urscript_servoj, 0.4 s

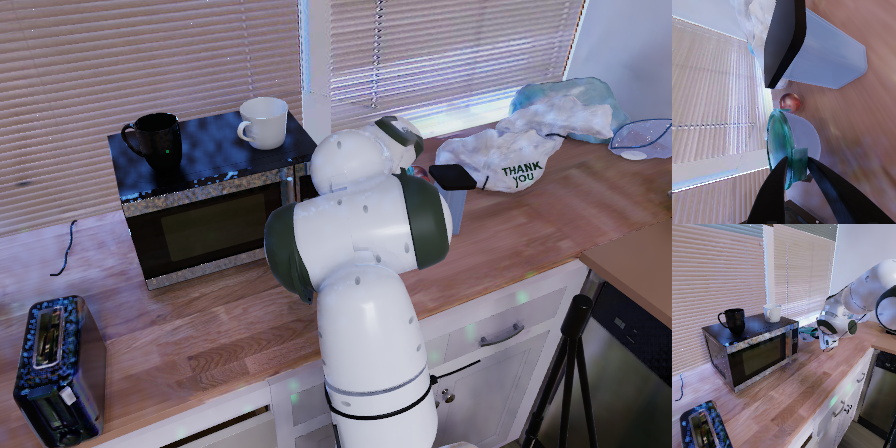R joints 3 28 -31 -100 140 167 6, 697 -378 129, 82 -36 -45, -41 19 -89, 27. Camera -191 181 848, 71 -34 -62, -43 -90 0
servoj([0.0442, 0.4894, -0.5444, -1.7404, 2.4491, 2.9164, 0.1109])
rq_move(172)

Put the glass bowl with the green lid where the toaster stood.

servoj([0.0736, 0.4282, -0.5701, -1.7857, 2.4272, 2.8819, 0.0809])
rq_move(255)
